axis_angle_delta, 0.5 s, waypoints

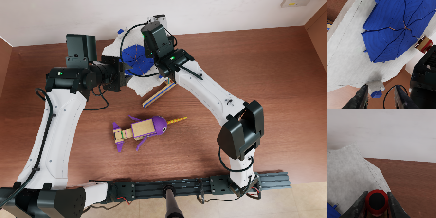R 540 26 241, 86 7 -51, 9 -100 1, 17. L 391 128 263, 48 -51 -71, 78 -12 61, 24. Camera 72 31 786, 32 -2 -95, -7 -100 0

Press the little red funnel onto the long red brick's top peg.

right position: -0.1 0.0 -0.2; rotation: -0.54 0.84 0.04 0.2; gripper: 0.0
left position: 0.0 0.0 0.0; rotation: 0.07 0.33 0.94 0.1; gripper: 2.4
